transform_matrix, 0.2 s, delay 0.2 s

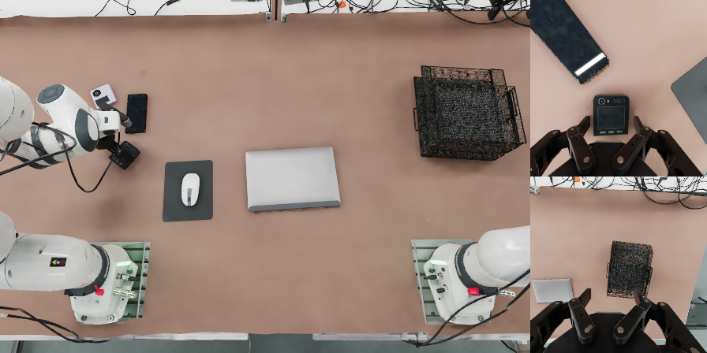R 554 -545 424, -5 -1 -100, 1 -100 1, 88. L 378 536 17, -5 -8 -100, -58 -81 10, 88. Camera -48 35 1022, 32 1 -95, -1 -100 -1
right matrix: 0.998 0.015 -0.054 0.554 0.014 -1.000 -0.009 -0.545 -0.054 0.008 -0.998 0.424; gripper: 0.088
left matrix: 0.814 -0.578 -0.055 0.378 -0.581 -0.810 -0.078 0.536 0.001 0.096 -0.995 0.017; gripper: 0.088

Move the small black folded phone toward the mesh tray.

left matrix: 0.813 -0.579 -0.056 0.383 -0.582 -0.809 -0.083 0.534 0.003 0.100 -0.995 0.008
